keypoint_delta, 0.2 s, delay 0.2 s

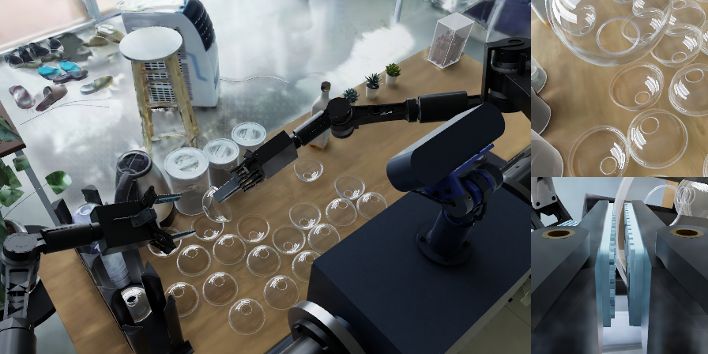R -102 823 685, -80 35 -48, 18 91 37, 4. L -180 837 638, 74 42 52, 40 35 -85, 83. Camera 1114, 0 74 67, 100 0 0

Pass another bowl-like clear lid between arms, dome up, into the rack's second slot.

R495495496500499501498491497 L501518500523456506497478510
